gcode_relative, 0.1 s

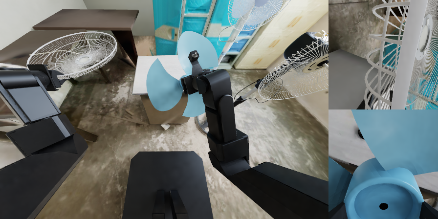R 545 -96 174, 72 15 -67, 34 -93 15, 64. L 585 512 170, 79 0 -61, 61 0 79, 15. Base. Camera 220 24 483, 50 -1 -87, -1 -100 0

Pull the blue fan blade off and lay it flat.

T1 G91 G1 X0.0 Y0.0 Z0.0 A0.0 B0.0 C0.0 S23.2
T2 G91 G1 X0.0 Y0.0 Z0.0 A0.0 B0.0 C0.0 S0.0
M100 (base) 1.0 0.4 0.1
